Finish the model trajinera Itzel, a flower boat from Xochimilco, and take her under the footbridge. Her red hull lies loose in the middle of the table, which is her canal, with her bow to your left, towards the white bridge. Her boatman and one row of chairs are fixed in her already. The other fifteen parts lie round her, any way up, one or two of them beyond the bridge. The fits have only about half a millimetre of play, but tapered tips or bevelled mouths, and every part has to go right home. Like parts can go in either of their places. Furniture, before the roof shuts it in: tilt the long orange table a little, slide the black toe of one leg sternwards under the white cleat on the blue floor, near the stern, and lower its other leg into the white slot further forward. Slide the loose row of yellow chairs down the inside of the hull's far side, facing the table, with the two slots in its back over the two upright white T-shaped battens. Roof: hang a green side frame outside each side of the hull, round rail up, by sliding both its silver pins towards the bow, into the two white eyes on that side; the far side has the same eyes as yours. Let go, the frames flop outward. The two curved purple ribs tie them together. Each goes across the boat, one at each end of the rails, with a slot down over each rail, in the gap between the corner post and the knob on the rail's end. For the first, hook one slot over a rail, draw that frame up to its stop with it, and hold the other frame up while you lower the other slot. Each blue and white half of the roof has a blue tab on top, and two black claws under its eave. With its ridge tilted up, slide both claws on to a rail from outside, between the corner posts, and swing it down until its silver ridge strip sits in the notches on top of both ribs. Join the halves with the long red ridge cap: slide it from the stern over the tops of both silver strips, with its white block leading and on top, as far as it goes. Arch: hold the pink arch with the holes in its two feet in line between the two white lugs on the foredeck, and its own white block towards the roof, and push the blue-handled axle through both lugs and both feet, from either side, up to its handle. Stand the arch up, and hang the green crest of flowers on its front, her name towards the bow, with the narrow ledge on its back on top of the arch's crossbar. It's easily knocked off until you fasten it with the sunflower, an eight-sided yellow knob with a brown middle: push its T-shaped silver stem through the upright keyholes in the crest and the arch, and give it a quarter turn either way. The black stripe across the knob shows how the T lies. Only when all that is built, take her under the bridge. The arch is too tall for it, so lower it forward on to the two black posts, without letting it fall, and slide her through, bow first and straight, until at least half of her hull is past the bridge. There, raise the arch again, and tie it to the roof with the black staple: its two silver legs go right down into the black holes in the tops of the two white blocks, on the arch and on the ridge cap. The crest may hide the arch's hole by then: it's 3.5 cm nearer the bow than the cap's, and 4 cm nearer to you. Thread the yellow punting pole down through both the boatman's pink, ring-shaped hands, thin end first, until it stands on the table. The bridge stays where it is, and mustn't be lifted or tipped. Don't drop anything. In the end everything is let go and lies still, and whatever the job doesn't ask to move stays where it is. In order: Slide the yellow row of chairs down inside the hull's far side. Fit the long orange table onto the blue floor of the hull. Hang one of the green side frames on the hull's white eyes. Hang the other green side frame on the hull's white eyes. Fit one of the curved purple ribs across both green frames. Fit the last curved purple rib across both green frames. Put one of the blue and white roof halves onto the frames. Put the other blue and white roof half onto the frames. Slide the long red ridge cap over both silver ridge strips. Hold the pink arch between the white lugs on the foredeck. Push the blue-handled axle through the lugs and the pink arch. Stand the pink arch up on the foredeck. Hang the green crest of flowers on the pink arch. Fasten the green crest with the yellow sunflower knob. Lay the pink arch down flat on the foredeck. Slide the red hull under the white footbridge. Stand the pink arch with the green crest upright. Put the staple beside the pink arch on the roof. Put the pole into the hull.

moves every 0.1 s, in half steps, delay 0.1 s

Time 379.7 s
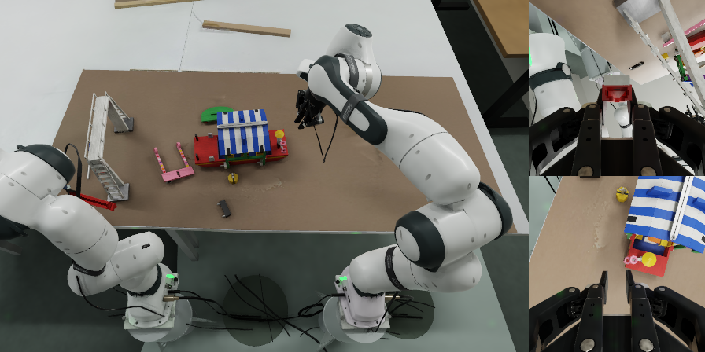C563 R531711403469595492465496593024e594647296 L348747354587549494526464590026e378654316

R409490479486536522505 L539410513541514490490
R422494482486530519505 L535424515533512489490
R419492477486532519500 L541422520536512489490
R413488474484536521500 L544418526542512489490
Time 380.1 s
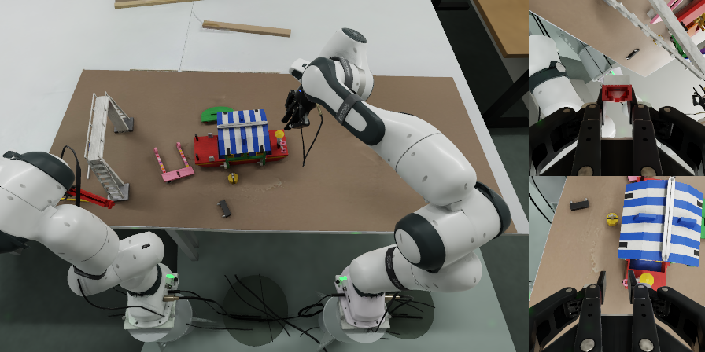C563 R520710401459591492478498598029e594647295 L351737354588548496532449580026e382651309

R428488476487532518500 L540432524535508488490
R422488471486532519505 L546430527538510488490
R417486467486536522505 L553428528543512487490
R430488470487530518505 L547440525535510488490
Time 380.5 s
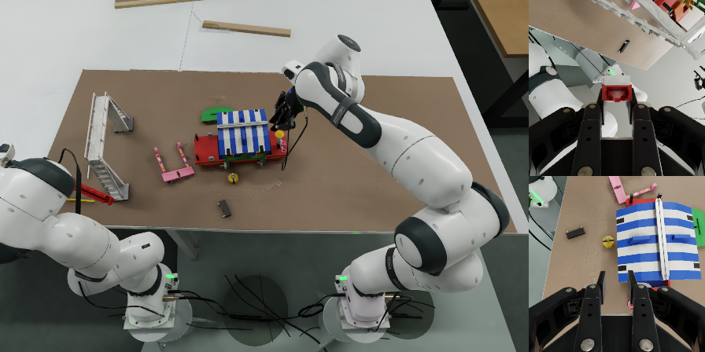C563 R509709399450586494493502600031e594647295 L355728356589546499535435568026e385649304

R427500470488530516500 L554438526538510488490
R422510471487530518500 L560436529542512486490
R435510474490524515500 L553446525536510486490
R445522478491516510500 L560446529539512486490
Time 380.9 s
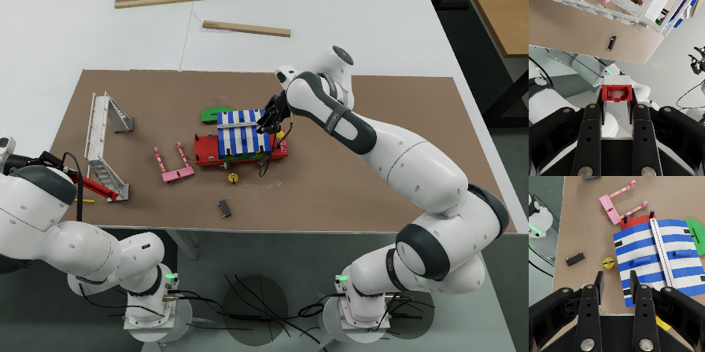C563 R499710397442582498506506600034e593647293 L361722358590543501536423552026e387648299

R452528482492510506500 L567444530544512486490
R458530487493508505500 L579442535550514486490
R458532490495506503500 L587442537553516485490
R467522492495504503500 L592446538554516487490
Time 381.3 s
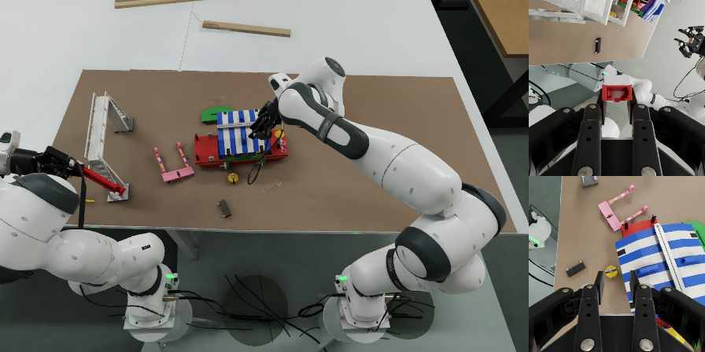C563 R493714395440580500510508599034e592647293 L369716362592539503536412532026e390648294

R474512493495504503500 L593452540554516487490
R480502496495504503500 L595460544554514487490
R483498495495504503500 L596464545554514487490
R484496494495504503500 L601470546554514487490
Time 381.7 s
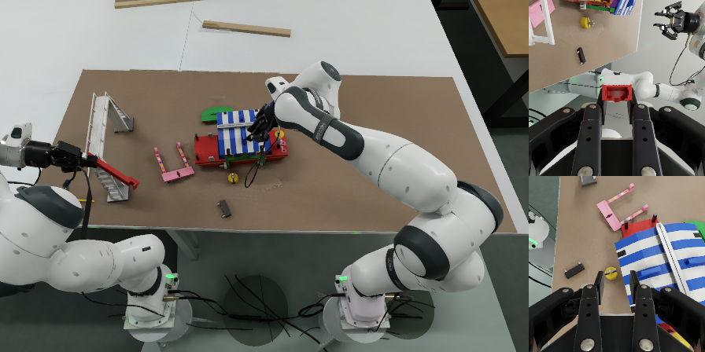C563 R492716395440580500510507599034e592647294 L379710366594534503534406508026e393648289

R483498493495504503500 L601474546554514487490
R486498495495502503500 L576478535539510489490
R489498498 L576482535539508489490
R496500502 L579482538542508489490
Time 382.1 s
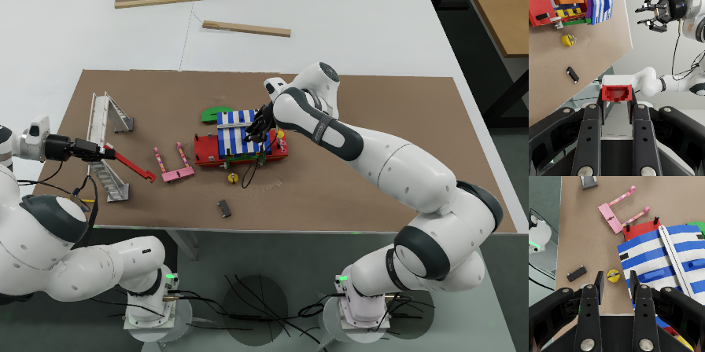C563 R490716394440580499511509599034e592647294 L393708371596529503529407479026e395648284

R499498504 L566482534533506489490
R499496504 L574484537535508488490
R497496503 L580484539540510488490
R497496500 L567484536533508489490
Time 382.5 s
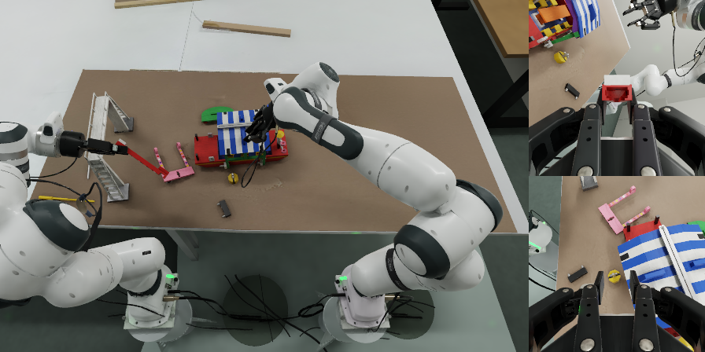C563 R490716394439579499512510599034e592647294 L403708375597526502525412460026e396648282

L576486538535508488490
L580484542540510488490
L567484536532506488490
L574486537535508488490
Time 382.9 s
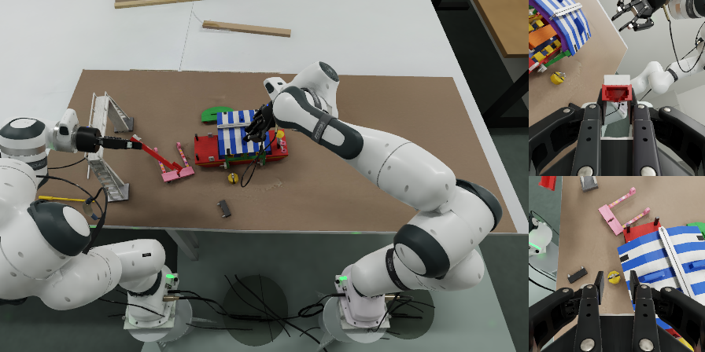C563 R490716395439579499512510599034e592647294 L413708379597523500519420443026e396648282

L579484541538508488490
L567484536532506488490
L576486538533508489490
L580486542538510488490
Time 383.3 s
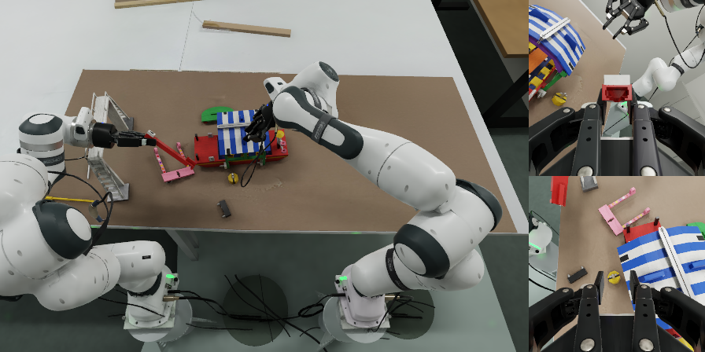C563 R490716395439579499512510599034e592647295 L423707383598520498513431429026e396648283

L568486538532508488490
L573488541533510489490
L577490546538510488490
L564492543529508488490
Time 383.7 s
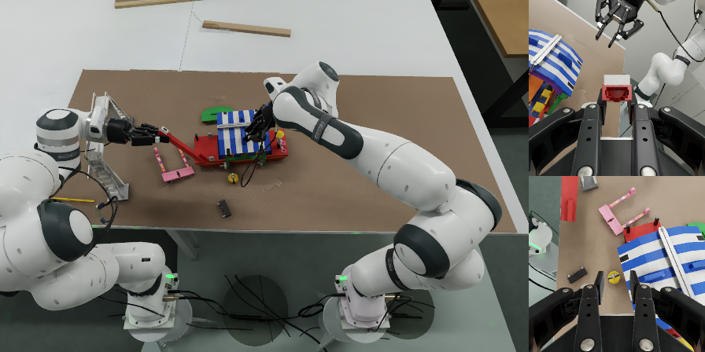C563 R490716395439579499512510599034e592647295 L433707386598518496506446416026e396648284

L572492545530510487490
L578492550536510486490
L567490548529508488490
L567490551528510490490
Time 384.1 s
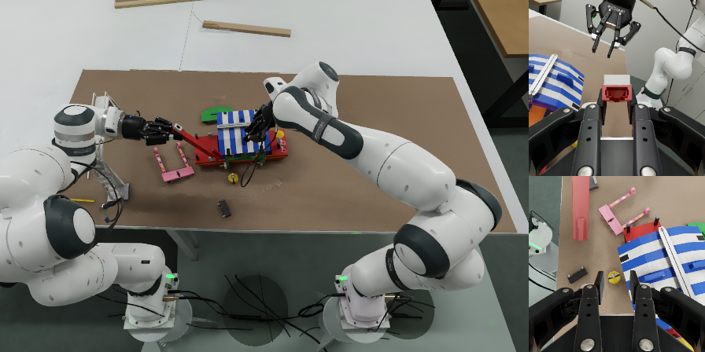C563 R490716394439579499512510599034e592647295 L443707389599516493500461408026e396647288

L563488550528508490490
L560488550528508490490
L545488543518506492490
L539490540515506492490
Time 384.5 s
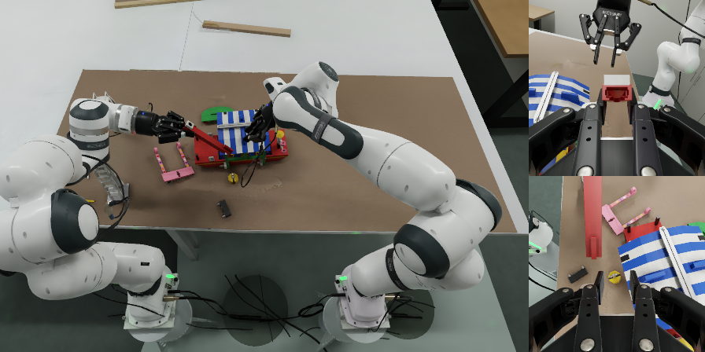C563 R490716394439579499512510599034e592647295 L452707392598515490494476403026e397647292

L535488539512504492490
L535488539511502491490
L535488536511502491490
L527488532507502493490
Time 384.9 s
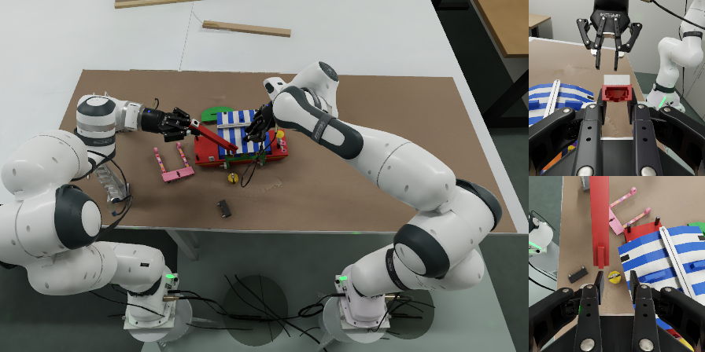C563 R490716394439579499511510599034e592647295 L455707394598515489491483402026e397647295

L526488531505502491490
L527488532505502491490
L529488534507502493490
L532490533507502493490
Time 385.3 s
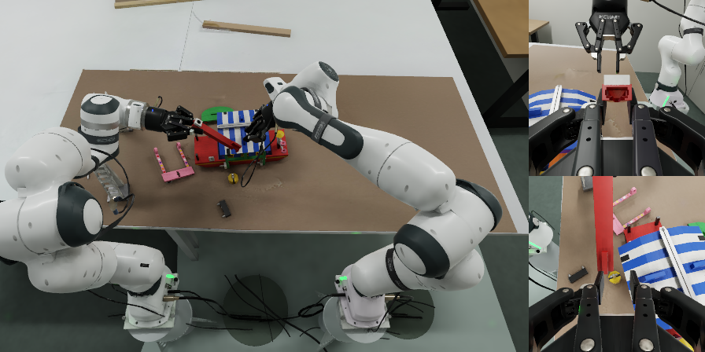C563 R489716394439579499511510599034e592647295 L458707395598514487489488401026e398647296

L526490531504500493490
L520488529501500493490
L516488527498498493490
L514488526498498493490
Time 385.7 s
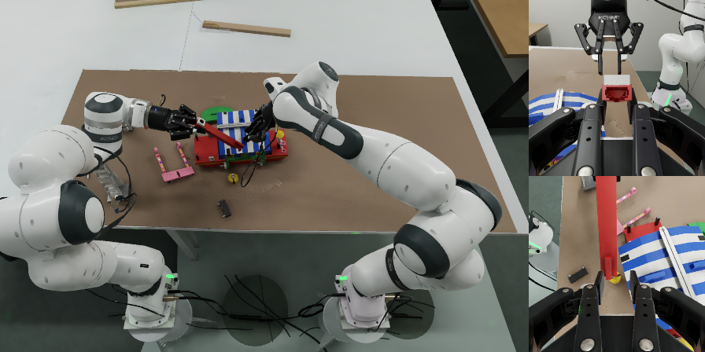C563 R490716394439579499511510599034e592647295 L460707396598514487488491401026e398647297

L513488525498498493490
L513488525498498493490
L511492521
L508496515
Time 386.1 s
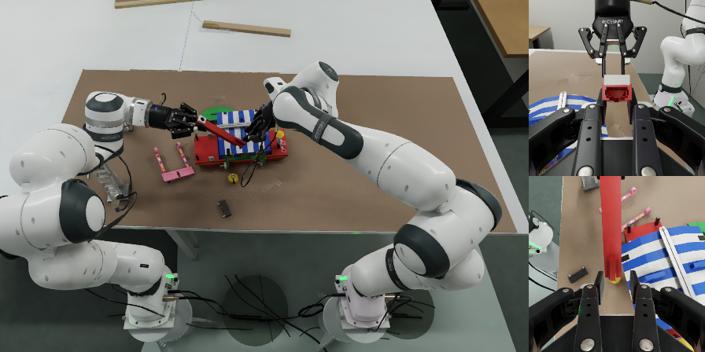C563 R490716394439579499511510599034e592647295 L460706398598512488489491401026e398647298

L505498507
hold
L499496499
L498494496
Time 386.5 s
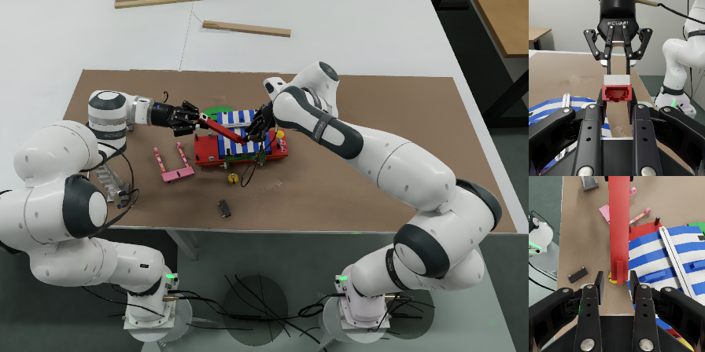C563 R490716394439579499512510599034e592647295 L461706400599512488489491401026e399647301

L497496495
L498496493
L498496493
L497498495
L498498496
L497498497
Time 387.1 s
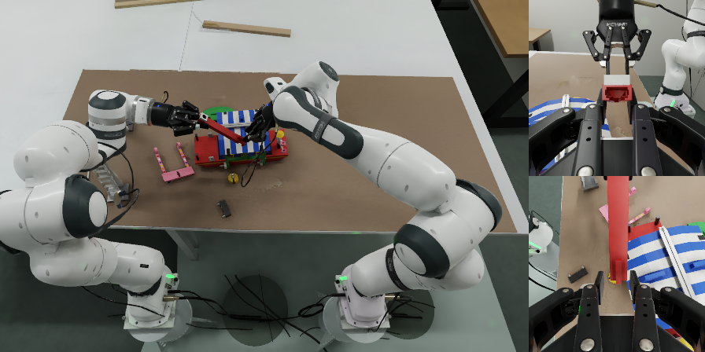C563 R490716394439579499512511599034e592647295 L462706400599511487488491401026e399647301

L497498497
R495508503 L497498497
R489514504 L497498497
R486520504 L497498497
R483522504
R480524504
R479524506
R481518507
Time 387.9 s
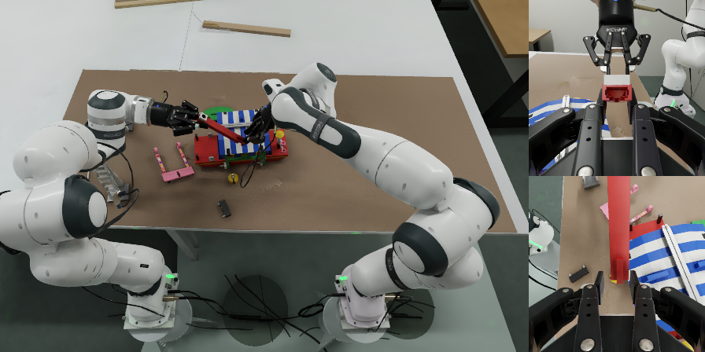C563 R489718394440580497511512599034e591647296 L461705400599511488488491401026e399647301

R481516510506502502500
R479516511506502502500
R481514510506502502500
R484512510506502502500
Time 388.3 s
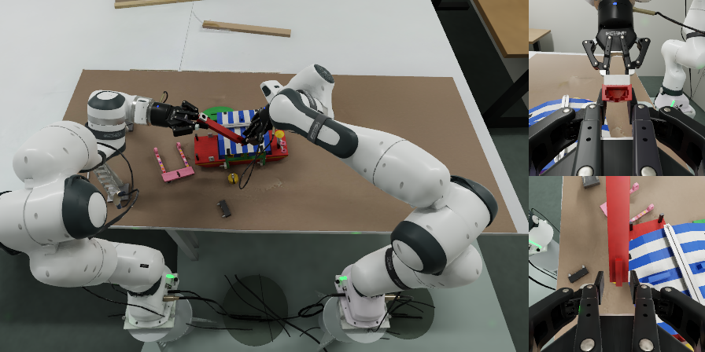C563 R488720394440580497511512599034e591647296 L461706399599511488488491401026e399647300

R485510508506502502500
R486508507506502502500
R486506507
R488508508
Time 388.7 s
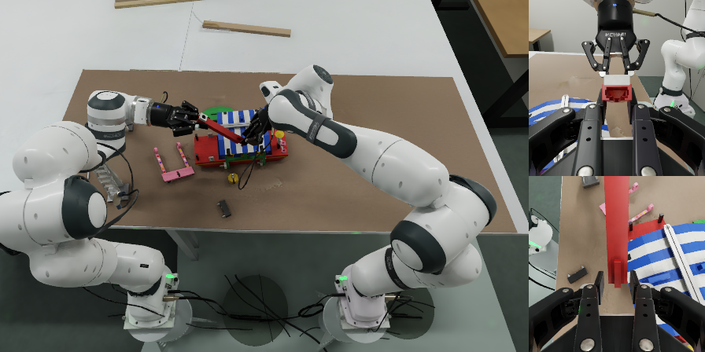C563 R487720394440580498511511599034e590648297 L461706399599511488489491401026e399647300

R489508504
R493508502
R499506499
hold
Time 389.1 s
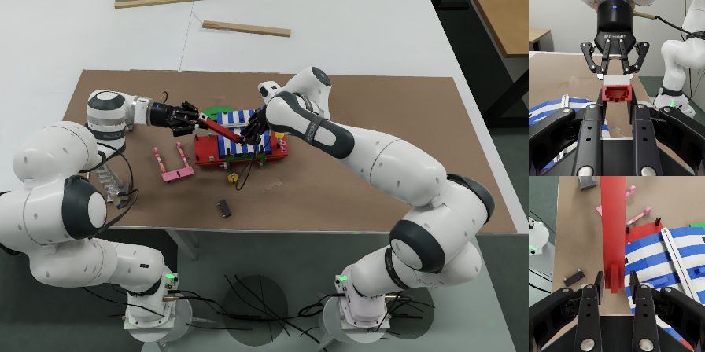C563 R486721395439579499512510599034e590648297 L461705399599511488489491401026e399647300

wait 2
R503498497
R501498499
R501498499
R501498499
R504498498
R503498500
R503498500500500500466
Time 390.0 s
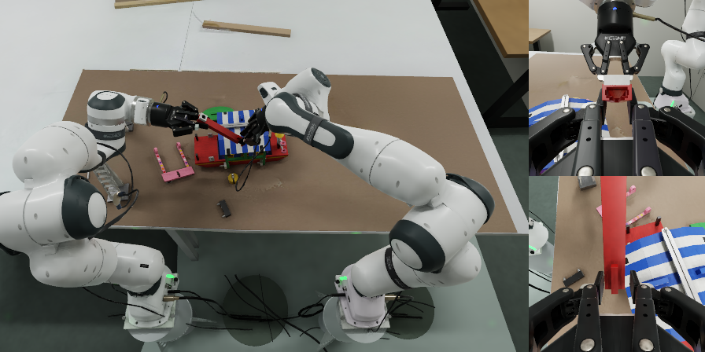C563 R486721395439579500512509599034e590648297 L461705399599511488489491401026e399647300

R503498497500500500466
R503498497500500500467
R503498497500500500481
R503498500500500500492
